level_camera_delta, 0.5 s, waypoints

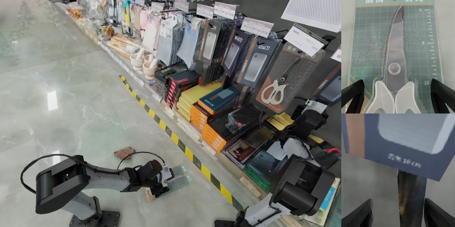R 663 465 496, 77 -12 63, 61 -15 -78, 60. L -9 803 292, 57 79 24, 40 -1 -92, 79. Camera 821, 2 72 70, 100 -3 0

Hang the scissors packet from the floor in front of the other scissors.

R520499509500501499499 L503506502501500499499
